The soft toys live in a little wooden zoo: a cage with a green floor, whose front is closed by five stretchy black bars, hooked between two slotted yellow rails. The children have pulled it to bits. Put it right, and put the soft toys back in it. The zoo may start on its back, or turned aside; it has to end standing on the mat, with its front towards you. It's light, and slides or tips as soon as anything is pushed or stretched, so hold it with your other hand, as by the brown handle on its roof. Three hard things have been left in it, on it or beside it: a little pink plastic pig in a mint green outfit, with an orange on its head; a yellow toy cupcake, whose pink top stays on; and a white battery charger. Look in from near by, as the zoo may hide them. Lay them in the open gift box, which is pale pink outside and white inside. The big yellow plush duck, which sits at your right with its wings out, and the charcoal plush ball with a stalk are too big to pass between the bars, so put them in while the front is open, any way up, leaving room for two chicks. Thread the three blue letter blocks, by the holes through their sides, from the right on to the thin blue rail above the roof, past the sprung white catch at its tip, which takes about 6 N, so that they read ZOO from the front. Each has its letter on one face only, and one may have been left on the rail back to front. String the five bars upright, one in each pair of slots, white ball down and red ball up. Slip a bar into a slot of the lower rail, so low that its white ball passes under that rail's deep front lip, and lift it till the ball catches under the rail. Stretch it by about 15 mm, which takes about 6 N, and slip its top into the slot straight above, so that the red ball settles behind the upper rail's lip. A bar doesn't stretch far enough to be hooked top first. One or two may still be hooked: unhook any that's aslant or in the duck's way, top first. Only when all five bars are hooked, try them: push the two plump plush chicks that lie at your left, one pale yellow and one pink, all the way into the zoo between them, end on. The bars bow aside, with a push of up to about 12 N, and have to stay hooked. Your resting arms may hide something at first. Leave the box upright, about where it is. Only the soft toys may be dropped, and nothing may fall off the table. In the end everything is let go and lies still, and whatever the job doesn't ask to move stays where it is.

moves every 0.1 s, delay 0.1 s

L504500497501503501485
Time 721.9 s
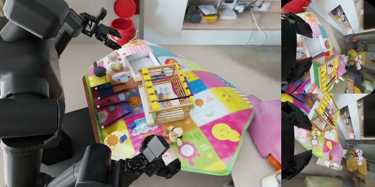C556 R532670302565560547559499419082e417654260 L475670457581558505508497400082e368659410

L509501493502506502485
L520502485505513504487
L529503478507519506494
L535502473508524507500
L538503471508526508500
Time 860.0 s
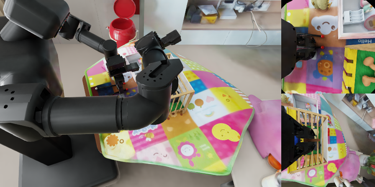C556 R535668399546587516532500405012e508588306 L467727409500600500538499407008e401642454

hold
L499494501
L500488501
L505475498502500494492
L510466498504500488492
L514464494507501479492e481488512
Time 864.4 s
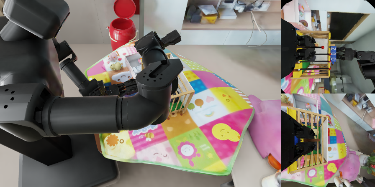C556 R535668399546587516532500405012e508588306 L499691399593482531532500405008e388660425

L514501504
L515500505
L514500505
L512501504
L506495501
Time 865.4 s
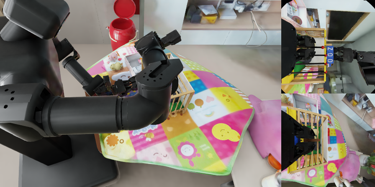C556 R535668399546587516532500405012e508588306 L506682401593482531532500405008e388659428

L497486500
L499484499
L503489500498500502492
L507494502497500505492
L512495503497500508492
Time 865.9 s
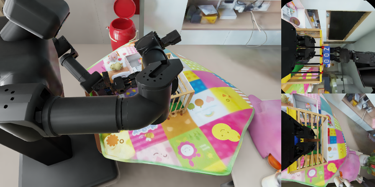C556 R535668399546587516532500405012e508588306 L507678401594488532532500405008e386658431

L515494504497500509492
L513494503497500506492
L509498502498500504493
L505502501
L503503500
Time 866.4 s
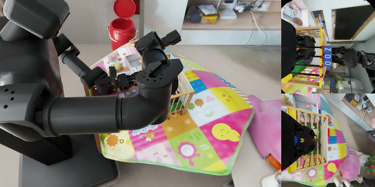C556 R535668399546587516532500405012e508588306 L511679403595501532532501405008e386657433

L501502500500500499515
L501500500500500499514
L501500500500500499512
L501501499500500500505
hold
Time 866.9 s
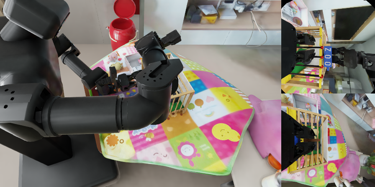C556 R535668399546587516532500405012e508588306 L512679403594499533533500406020e386657433

hold
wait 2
L491501497
L483501494
L478502493
L478502492e481498497
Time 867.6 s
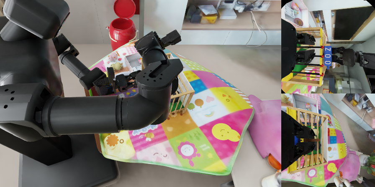C556 R535668399546587516532500405012e508588306 L507679401595499533533500405021e384657433

L486502495e486499496
L494503499
hold
hold
hold
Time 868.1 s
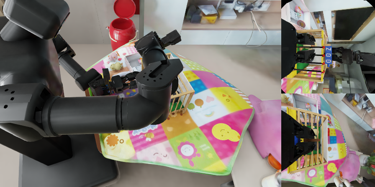C556 R535668399546587516532500405012e508588306 L504680400595500533533500405021e380656433

hold
L497503501499501503500
L494505503498501506500
L488511507497500513500
L483516510495501518500
L478517513493501521500
L476518514493501524500
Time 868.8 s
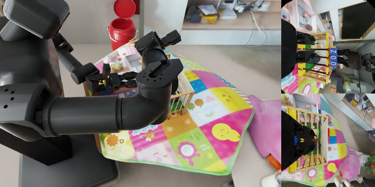C556 R535668399546587516532500405012e508588306 L497687404592527530531501405021e376651440

L476517514494501524500
L477516515494501524500e495484518
L477517515493501524500e498487515
L477516516493500524500
L477517517494501524500
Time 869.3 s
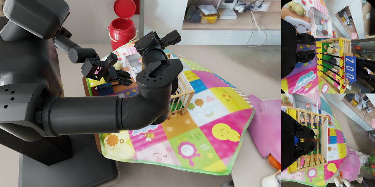C556 R535668399546587516532500405012e508588306 L483698410569570521528501404021e375642450

L480515517494501523500
L480516519494500523500
L480517519494501524500
L480517519495501524500
L480517519495500524500
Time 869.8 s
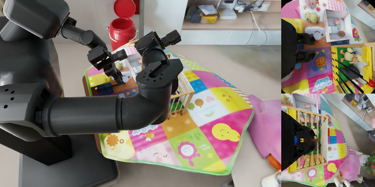C556 R535668399546587516532500405012e508588306 L469708417531595509525501403021e383638457

L481516515494500522500
L483515513494501520500
L489511509496501514500
L495507506498500508500e515491508
L498503502499500503500e509491507
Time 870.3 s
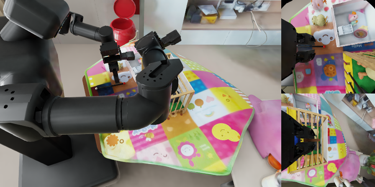C556 R535668399546587516532500405012e508588306 L461715421501600499524499403021e393637459

L499500504
hold
hold
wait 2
L500507501
L501514501
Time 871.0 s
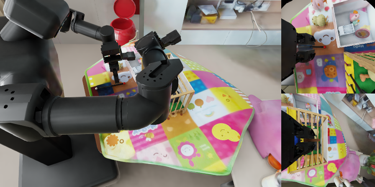C556 R535668399546587516532500405012e508588306 L461716423501600500523499403021e395635460

L500522501501499501500
L499527500
L498523500e504501499
L498517500e504499501
L500508502500500500479
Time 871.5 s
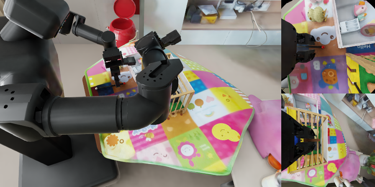C556 R535668399546587516532500405012e508588306 L461726423500600500524500403021e396637459

L500503501500500500479
L500501501500500500486
L500501501500500500493
L500501501501500500493
L500500501501500500492
hold
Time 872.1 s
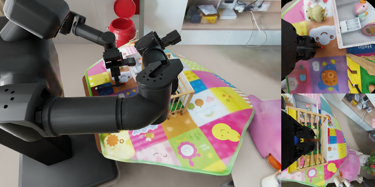C556 R535668399546587516532500405012e508588306 L462727423501600500524500403008e396637459

hold
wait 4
L500494500
L500487500
L505475499503499495492
L510466499507497489492
